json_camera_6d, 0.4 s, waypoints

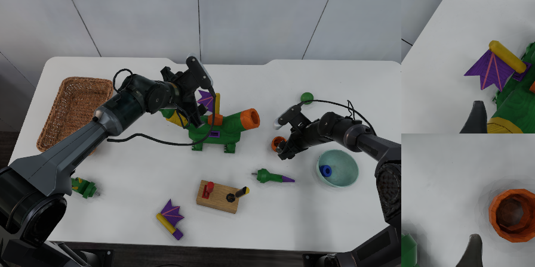R 268 28 849, -20 20 96, 75 -60 28, 69. L -13 -93 716, 41 -9 91, 53 84 -15, 70. Camera 855, -3 -44 -90
{"right": {"position": [0.268, 0.028, 0.849], "rotation": [-0.633, -0.774, 0.027, 0.748, -0.602, 0.281], "gripper": 0.069}, "left": {"position": [-0.013, -0.093, 0.716], "rotation": [0.745, -0.541, -0.390, 0.526, 0.836, -0.155], "gripper": 0.070}}

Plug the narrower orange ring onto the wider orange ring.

{"right": {"position": [0.263, 0.024, 0.859], "rotation": [-0.647, -0.762, 0.007, 0.733, -0.620, 0.280], "gripper": 0.068}, "left": {"position": [-0.041, -0.097, 0.711], "rotation": [0.717, -0.597, -0.359, 0.590, 0.795, -0.143], "gripper": 0.070}}
